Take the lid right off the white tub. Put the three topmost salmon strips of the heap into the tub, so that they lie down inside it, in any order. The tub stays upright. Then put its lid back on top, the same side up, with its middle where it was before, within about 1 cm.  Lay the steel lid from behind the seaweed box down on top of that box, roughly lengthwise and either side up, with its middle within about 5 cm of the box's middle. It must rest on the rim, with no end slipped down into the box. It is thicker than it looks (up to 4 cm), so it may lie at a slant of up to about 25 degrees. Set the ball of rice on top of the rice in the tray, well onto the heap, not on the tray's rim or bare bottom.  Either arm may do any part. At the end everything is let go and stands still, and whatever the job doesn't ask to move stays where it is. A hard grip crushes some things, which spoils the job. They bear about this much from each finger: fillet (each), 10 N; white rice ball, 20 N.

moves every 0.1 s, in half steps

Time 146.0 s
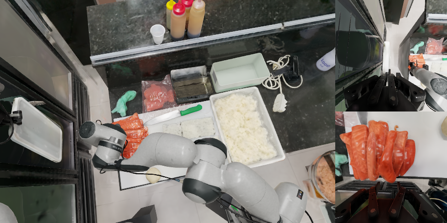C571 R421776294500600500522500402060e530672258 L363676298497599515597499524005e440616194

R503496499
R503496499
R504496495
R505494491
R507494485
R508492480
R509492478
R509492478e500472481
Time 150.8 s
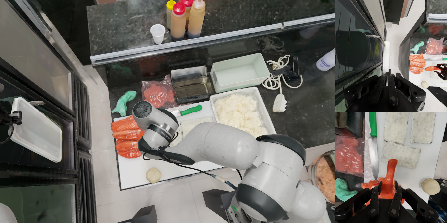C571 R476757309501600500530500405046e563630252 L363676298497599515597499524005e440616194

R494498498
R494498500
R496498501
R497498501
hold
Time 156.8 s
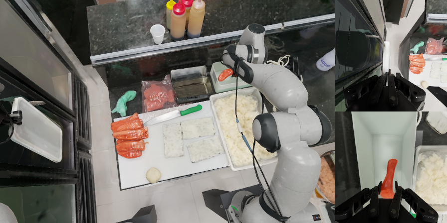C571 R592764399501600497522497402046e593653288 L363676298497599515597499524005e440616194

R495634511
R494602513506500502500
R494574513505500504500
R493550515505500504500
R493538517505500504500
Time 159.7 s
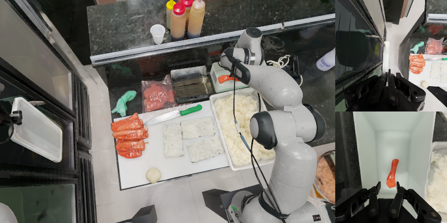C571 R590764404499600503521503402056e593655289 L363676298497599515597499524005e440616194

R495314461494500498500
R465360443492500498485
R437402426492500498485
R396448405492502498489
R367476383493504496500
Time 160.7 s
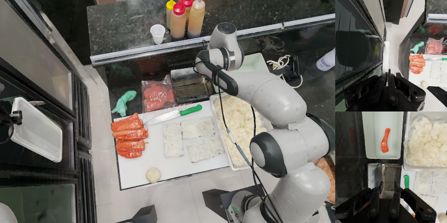C571 R546740381497600499524500403040e582636271 L363676298497599515597499524005e440616194

R372488372500506492500
R373494377500506492500
R374498379500506492500
R374502385502504492500
R375506390502504492500
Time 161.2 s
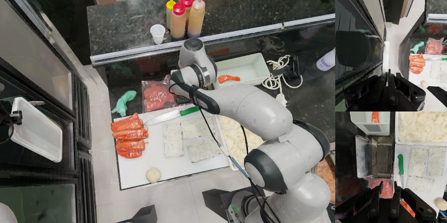C571 R515740361497600498523499403040e574632264 L363676298497599515597499524005e440616194

R374512392502504492500
R373516396502506492500
R372522401504506493500
R369530409504506493500
R365538414504504493500
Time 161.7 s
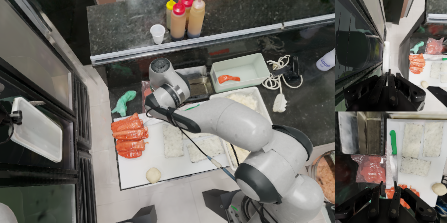C571 R486743341497600498523499403040e565634260 L363676298497599515597499524005e440616194

R361542421504504493500e423542493
R356546426504504493500e413552496
R352546431504506493500
R351546433504506493500
R352546437504506493500
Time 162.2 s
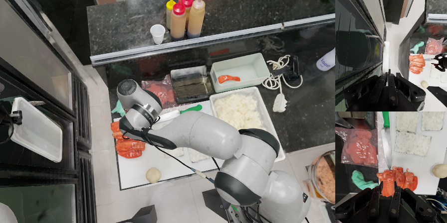C571 R456750323496600498523499403040e551643259 L363676298497599515597499524005e440616194

R354544436505506491500
R354544436503504490500
R365540441503504490500
R375536451505504491500
R407528469505506491500
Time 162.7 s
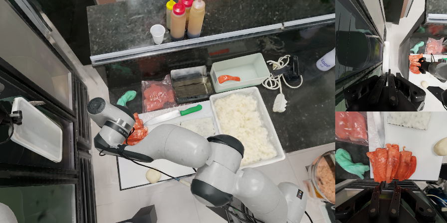C571 R429757308497600497523498403040e536659257 L363676298497599515597499524005e440616194

R433520486507506492500
R466512502507504492500
R488504511507504492500
R501498511507504492500
R506494508507504492500
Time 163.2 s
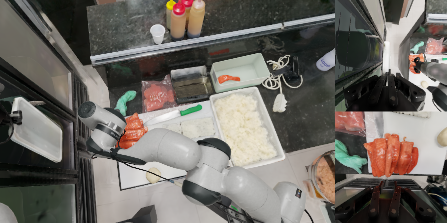C571 R422760307497600497522498402040e531669257 L363676298497599515597499524005e440616194

R509494505507504492500
R511496504507504492500
R510498501504502493500
R506500500504502495500
hold
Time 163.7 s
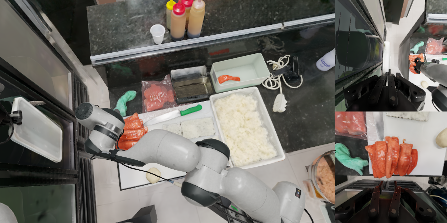C571 R423759307500600499521499402040e530669256 L363676298497599515597499524005e440616194

hold
hold
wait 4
R500512500
R500524500
R499548502
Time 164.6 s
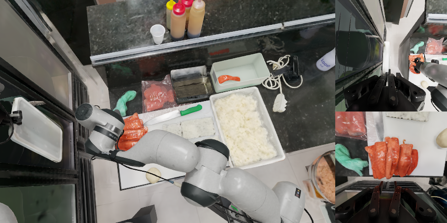C571 R423760307501600500520500402040e530670256 L363676298497599515597499524005e440616194

R499566504
R496570505
R494566506
R492554506
R492542506
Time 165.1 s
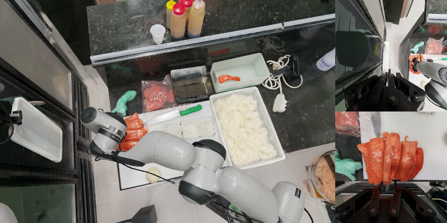C571 R424773307502600499520498402040e528675257 L363676298497599515597499524005e440616194

R492524506
R490510505
R490502505
R490498505
R492500506
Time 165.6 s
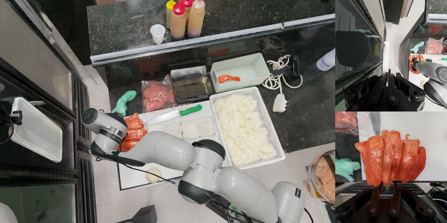C571 R424775307502600499520499402040e528676257 L363676298497599515597499524005e440616194

R492500506
R494502505
R497502501
hold
hold
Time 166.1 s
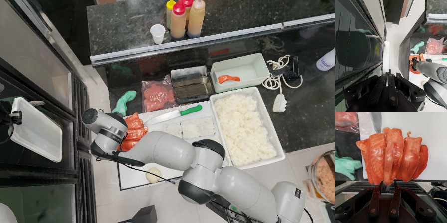C571 R423775308500600500520500402040e528677257 L363676298497599515597499524005e440616194

hold
hold
hold
hold
hold
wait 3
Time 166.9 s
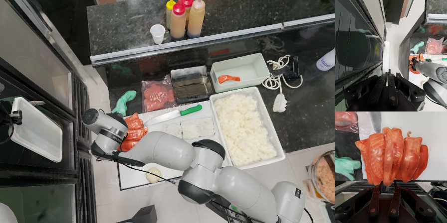C571 R423775308500600500520500402040e528677257 L363676298497599515597499524005e440616194

R502496501500498500488
R502496501500498500488
R503496499500498500491
hold
R503496499
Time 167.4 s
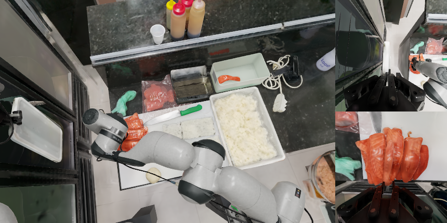C571 R423775308500600500521500402028e528676257 L363676298497599515597499524005e440616194

hold
hold
hold
hold
hold
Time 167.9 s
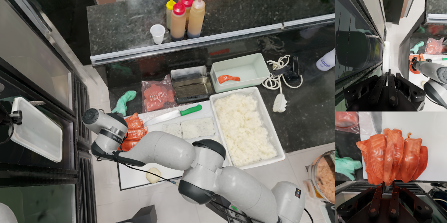C571 R423775308500600500521500402028e528675257 L363676298497599515597499524005e440616194

R500502494
R501502490
R502500482
R504498474
R505498472
R504498474
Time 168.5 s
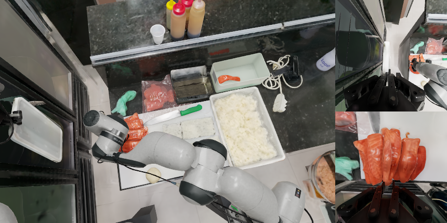C571 R424775306500600500522500402028e529673257 L363676298497599515597499524005e440616194

R504498480
R502498488
R499498491500504500511
R498500493500504500511
R497500495500504500508
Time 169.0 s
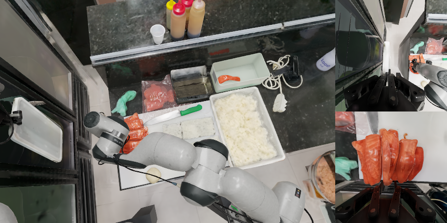C571 R425775304500600499523499403039e529671256 L363676298497599515597499524005e440616194

R495500494
R495500496
R497500497
hold
hold
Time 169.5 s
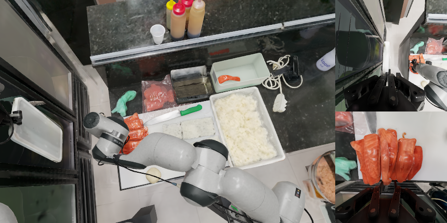C571 R424775303500600499521499402039e529671256 L363676298497599515597499524005e440616194

hold
hold
R508500502
R517500505
R539500510
R558500514
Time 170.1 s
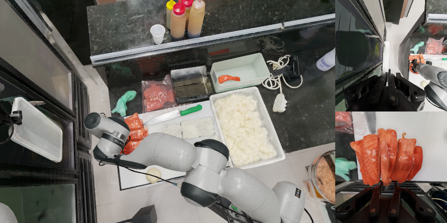C571 R425775303500600500521500402039e530670256 L363676298497599515597499524005e440616194

R576498519
R584496518
R577494514
R567492508
R546494502
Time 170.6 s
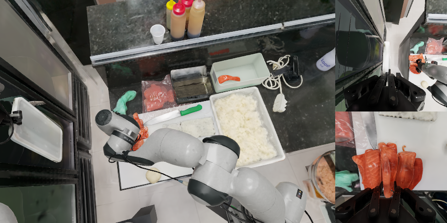C571 R436775307500600500518500402039e535661257 L363676298497599515597499524005e440616194

R530494499
R518496497500494500485
R513498500500494500485
R510500503500496500489
R507500504
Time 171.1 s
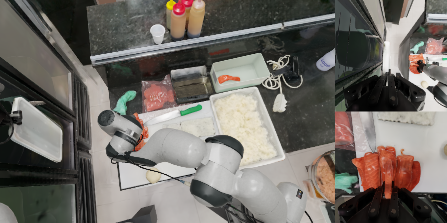C571 R438775306500600500519500402024e536658257 L363676298497599515597499524005e440616194

R507500504
R505500504
R503500503
hold
hold
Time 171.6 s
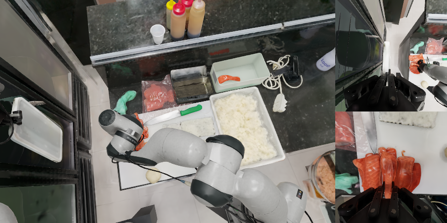C571 R439775306500600500520500402024e537657257 L363676298497599515597499524005e440616194

hold
R498488499
R498474499
R504444501
R510420501
R546418512
R579426521
